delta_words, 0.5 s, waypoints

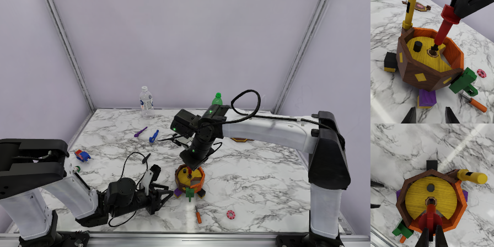R 30 517 392, -17 97 18, 72 0 70, 5. L -56 599 335, 81 35 48, 59 -37 -72, 33. Camera 659, 1 64 77, 100 -1 0

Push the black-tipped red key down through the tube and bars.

R down 6 tipaway 0 close 5 L down 1 tipaway 0 open 1
